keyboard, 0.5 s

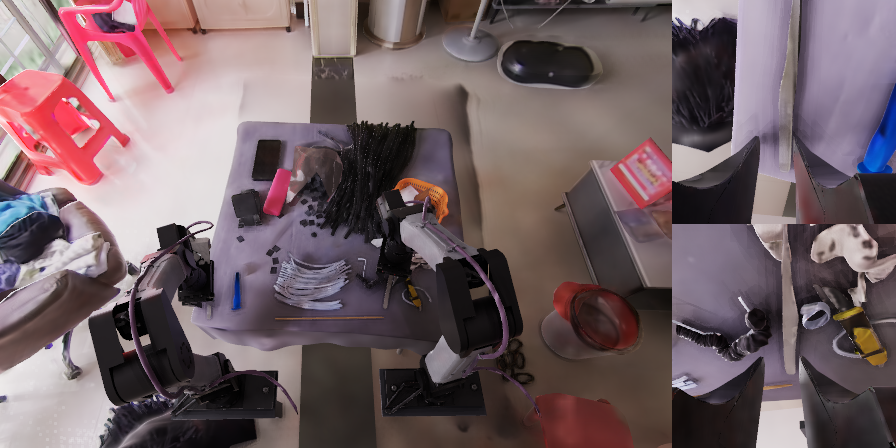R 122 846 336, -1 100 5, 96 2 -27, 26. L -340 870 289, -6 98 17, 99 4 14, 24. Camera 886, -1 86 51, 100 1 0

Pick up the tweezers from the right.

R> a1 f13 s1 x1 L> z2
